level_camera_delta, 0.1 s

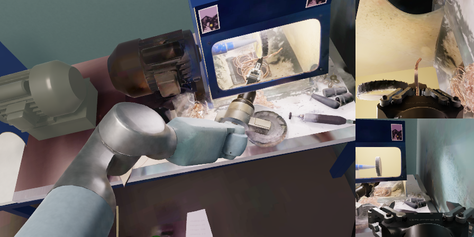R 302 558 238, 6 27 96, 100 -2 -6, 104. L 122 659 614, 42 -4 90, -13 99 10, 8. Camera 740, -18 82 54, 98 22 0

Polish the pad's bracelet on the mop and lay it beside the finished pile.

L490499503498500497492
